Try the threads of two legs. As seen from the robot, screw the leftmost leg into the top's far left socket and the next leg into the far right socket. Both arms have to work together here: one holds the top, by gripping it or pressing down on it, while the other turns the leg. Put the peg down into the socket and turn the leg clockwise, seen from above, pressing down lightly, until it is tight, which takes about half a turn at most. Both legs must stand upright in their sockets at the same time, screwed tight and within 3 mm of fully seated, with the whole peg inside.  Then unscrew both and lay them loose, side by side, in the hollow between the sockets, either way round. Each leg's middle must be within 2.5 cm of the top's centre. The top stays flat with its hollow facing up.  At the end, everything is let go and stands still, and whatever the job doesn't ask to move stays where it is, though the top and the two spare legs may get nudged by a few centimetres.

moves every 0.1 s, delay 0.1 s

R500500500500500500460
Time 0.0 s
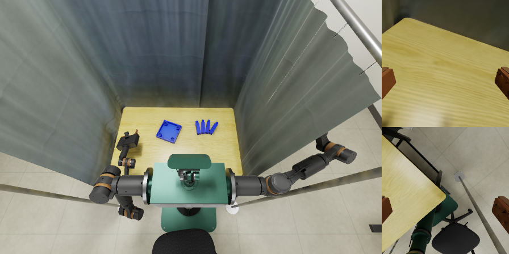C562 R626716349501600503571501430072e677698328 L392785394499535594595471512072e403797258

R499501500499500500460 L501504499
R499501500499500500460 L501504499
R500501500500500500460 L500502499
R500501500500500500470 L500502499
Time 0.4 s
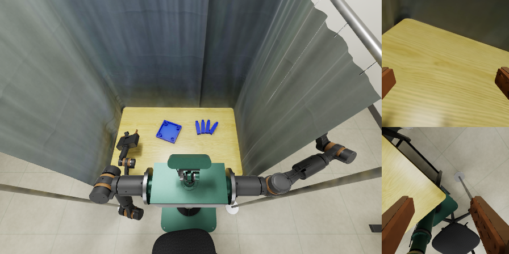C562 R626716349501600503571501430034e677698328 L392785394499535594595471512072e403797259

R499501500499500500482 L500502500
R499501500499500500493 L500501500
hold
hold
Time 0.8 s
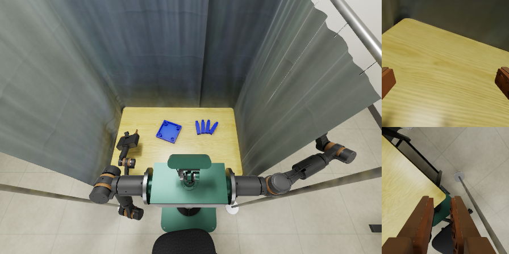C562 R626717349501600503571501430011e677698328 L393785394499535594595471512072e403797259

hold
R499500501e500500500
R498498505500500502500e499500501
R495496509500500504500e498500503
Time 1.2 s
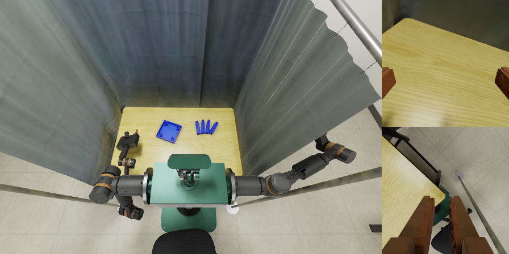C562 R626717350501600502571501430010e676698328 L393785394499535594595471512072e403797259

R492493513500500506500e497499505
R490490518499500507500e495498507
R488489522499501508500e494497509
R487488526499502510500e493497509
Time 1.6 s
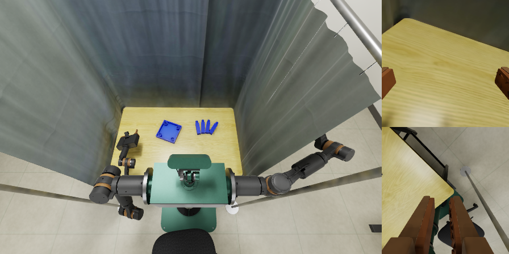C562 R623713356492600501570507429010e675697330 L393785394499535594595471512072e403797259

R487486531499502511500e492496511
R487485534500502511500e491495512
R487486538500503511500e489494513
R489487541499503511500e488494513
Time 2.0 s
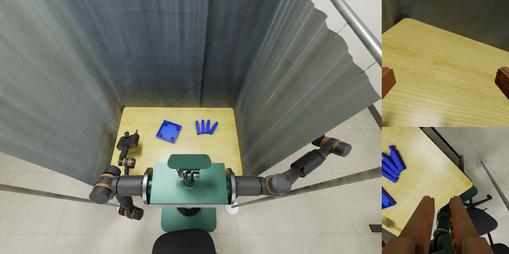C562 R617708370475597501566518427010e671695335 L393785394499535594595471512072e403797259

R490487544499504511500e487492514
R492488546500506511500e486492514
R495491548500506510500e485492514
R498494549500506508500e484490514
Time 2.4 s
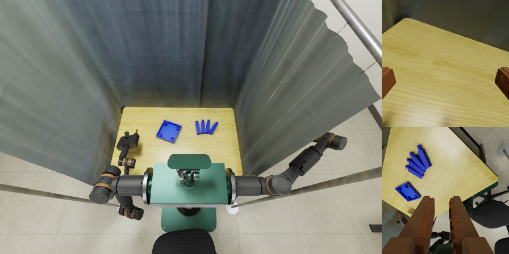C562 R613702390459591503557528422010e666693341 L393785394499535594595471512072e403797259

R501497549500507507500e483490514
R504501548500508507500e483490513
R507505548500509505500e482489512
R512509545499509503500e481488512
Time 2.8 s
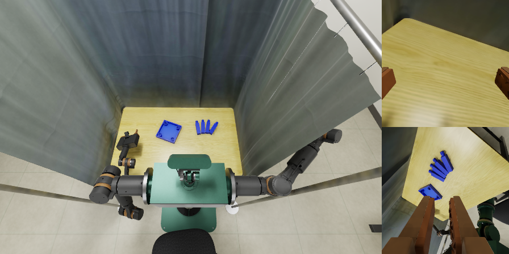C562 R615702412450586509544534417010e659689347 L393785394499535594595471512072e403797259

R514512541499509502500e481487512
R518515538499510501500e481488510
R521517534500509499500e481487510
R523518528499509499500e481488508
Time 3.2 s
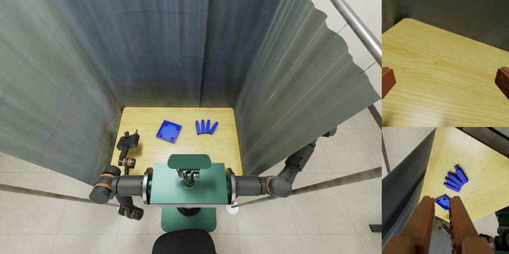C562 R622708429450585515531534411010e651684351 L393785394499535594595471512072e403797259

R525519522499509497500e481487508
R526520517499509496500e482488506
R527520512498508495500e481488506
R528519507498508495500e481489506
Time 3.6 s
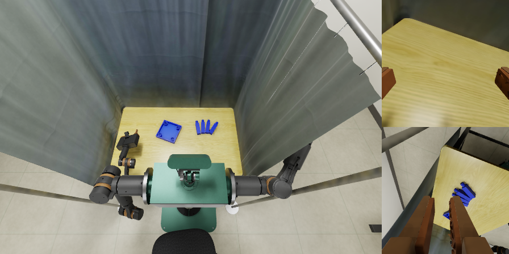C562 R633718439457588520520531407010e643678354 L393785394499535594595471512072e403797259

R527518502498507495500e485491504
R529518498498507494500e485490503
R525515496498506495500e485489502
R521511494498506496500e490493501
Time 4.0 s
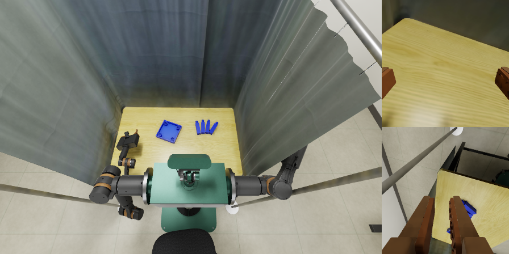C562 R646726439466591522512527405010e635674357 L393785394499535594595471512072e403797259

R521510492498505495500e489493501
R519509491498504496500e490494501
R515507491499503497500e492495501
R513505492499502497500e492494500
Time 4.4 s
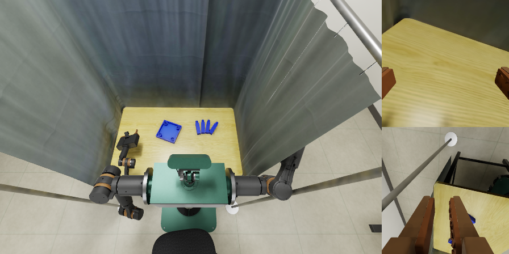C562 R654731436473594521507524403010e631671357 L393785394499535594595471512072e403797259

R508502495499501498500e496497500
R505501497e497498500
R502500499e497498500
hold
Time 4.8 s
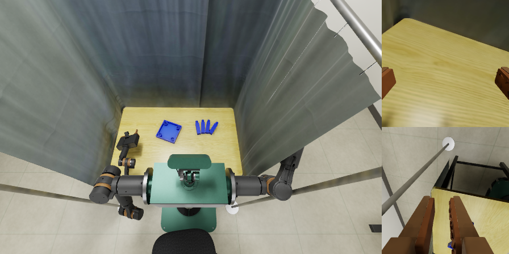C562 R657732434475595520506523403010e629670357 L393785394499535594595471512072e403797259

hold
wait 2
R504493500501501498500e497495499
R514475502505502495500e494485494
R527450502511504491500e491473487
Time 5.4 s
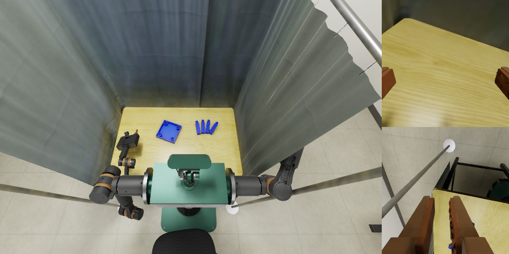C562 R659729434478595522506524403010e628668356 L393785394499535594595471512072e403797259

R540424498516506486500e487461479
R549399489519508483500e486454470
R559379474522510481500e486451462
R567359452526513479500e484448452
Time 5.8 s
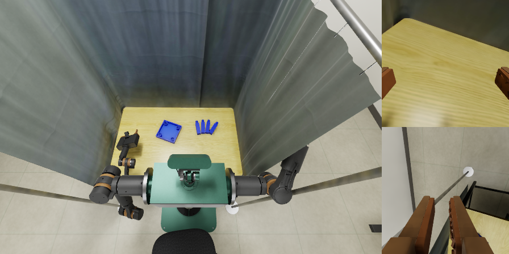C562 R678694431502588547504547412010e623652346 L393785394499535594595471512072e403797259

R569350425528517478500e480449444
R539410448517511488500e488470464
R535413433517512489500e489474461
R553377384525519482500e483467441
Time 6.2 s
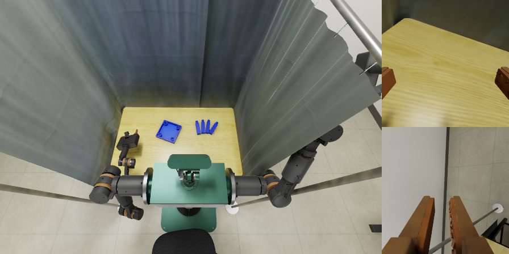C562 R702643407534564569504572431010e617634327 L393785394499535594595471512072e403797259

R532418417517513489500e489478458
R525432408516513491500e490484459
R533415359523520488500e485481443
R519448405515513493500e490489462
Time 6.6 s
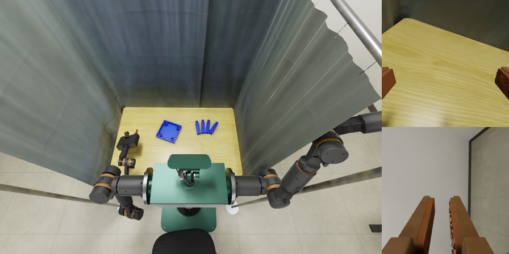C562 R718604361561533572506589454010e611625308 L393785394499535594595471512072e403797259

R512465413513511494500e491493467
R514462383516516493500e488493457
R509471389515515495500e489495460
R503487436509508497500e494498477
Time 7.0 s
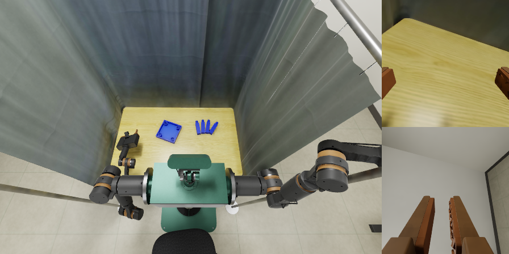C562 R725586315578510561507597475010e607621290 L393785394499535594595471512072e403797259

R501495476503503499500e498499491
R500499497
hold
hold
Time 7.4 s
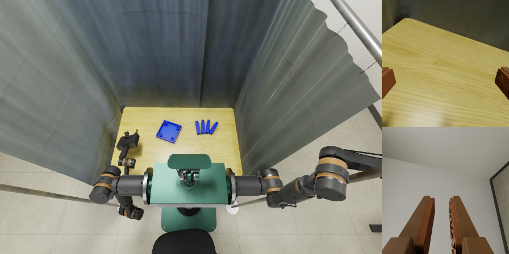C562 R726583304582506558508598479010e605620285 L393785394499535594595471512072e403797259

hold
R501500501e500500499
R502497505502499498500e499500498
R504494511504499497500e498500498
R505492517505499497500e497500497
R505490522506499496500e496500496
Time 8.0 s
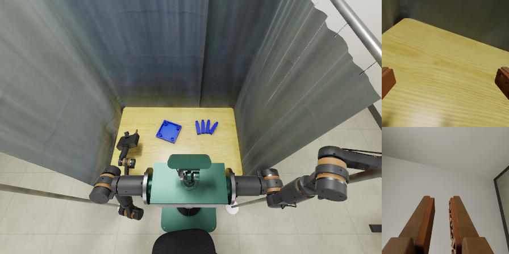C562 R727581308581501559511598482010e605620285 L393785394499535594595471512072e403797259

R505488525508499495500e494500495
R503488529510499496500e494500494
R501489530510500497500e493500493
R498489531511500497500e493500491
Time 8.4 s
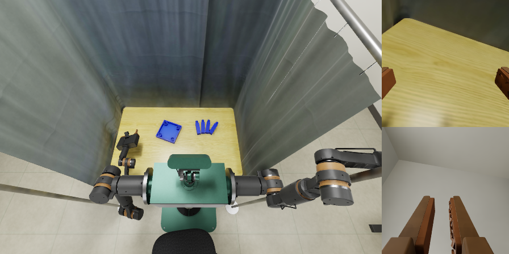C562 R729576319581488558518598496010e603620282 L393785394499535594595471512072e403797259

R495491532511500498500e493500490
R492494530511500500500e493500490
R488497531511500501500e492500489
R485499529510501502500e492501489
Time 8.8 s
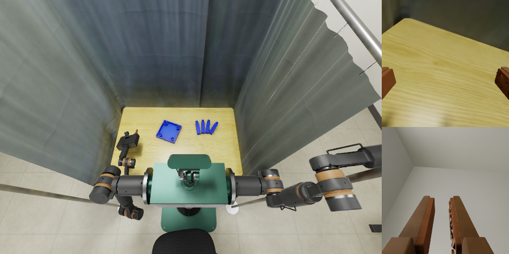C562 R727573332581477554520597512010e599620278 L393785394499535594595471512072e403797259

R482502528509501504500e493501489
R481505524508501505500e493501488
R478507524506500505500e494501488
R478508520505501505500e495501489
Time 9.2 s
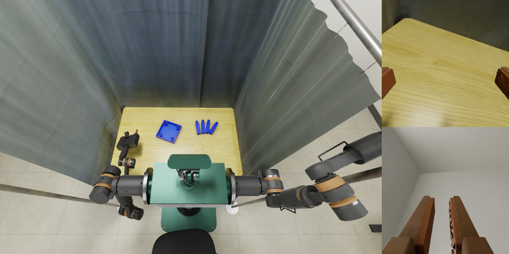C562 R720574343584475548514596525010e596621273 L393785394499535594595471512072e403797259

R478508516504501505500e495501490
R479508515503500504500e496501491
R483507512502500504500e496501496
R487505508501500503500e497500496
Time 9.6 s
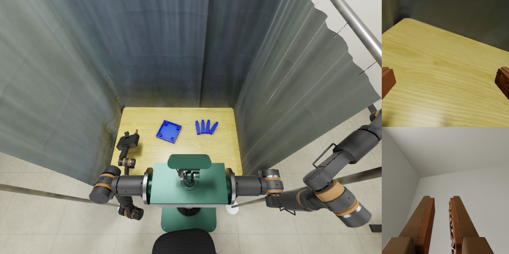C562 R711577349586478546508595531010e594621269 L393785394499535594595471512072e403797259

R491503505e499500497
R497501502e500500499
hold
hold
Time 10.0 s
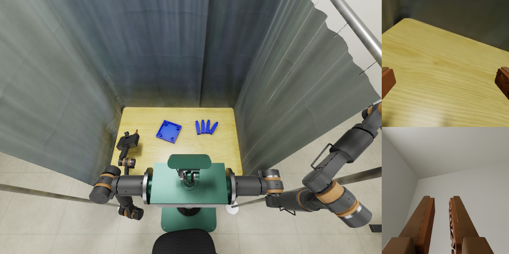C562 R708579351587480546506595531010e593621268 L393785394499535594595471512072e403797259

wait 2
R492499496e496502493
R472500486499498498500e481506478
R449502475498496496500e461514463
R434507464498496494500e447525453
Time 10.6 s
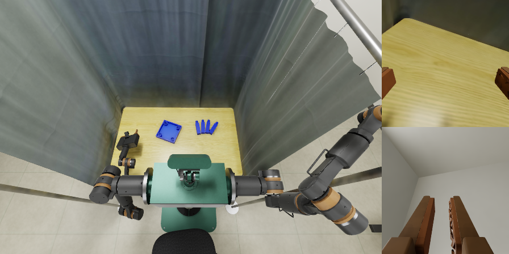C562 R700580347585479547507595530010e587624261 L393785394499535594595471512072e403797259

R428517458497497493500e441536449
R432528455496499493500e440545452
R443532460496500494500e446547462
R459531468497501495500e458541474
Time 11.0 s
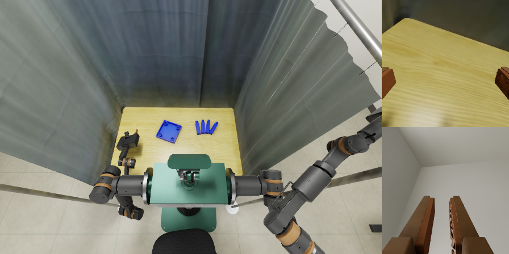C562 R672589330581474552515596525010e565638242 L393785394499535594595471512072e403797259

R476520481499501497500e474527486
R492508492e490511495
R498501498
hold
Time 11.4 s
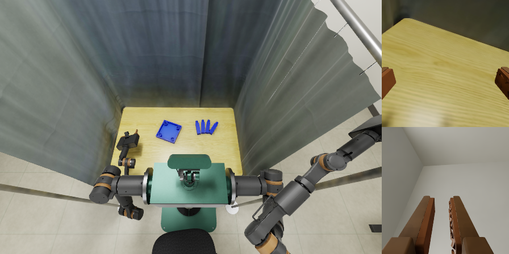C562 R663595322581471552519595524010e555648236 L393785394499535594595471512072e403797259

hold
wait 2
R490493495500501497500e496506497
R462474480502504489500e483522490
R427456462505508480500e469542484
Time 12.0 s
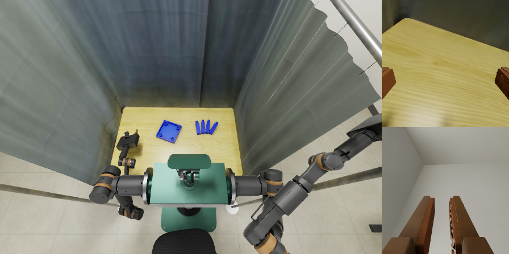C562 R659593321580468551523595523010e552652235 L393785394499535594595471512072e403797259

R398449445507513473500e460559484
R379455436509517470500e457569490
R372469434511520471500e458573499
R380485442511520474500e465567507
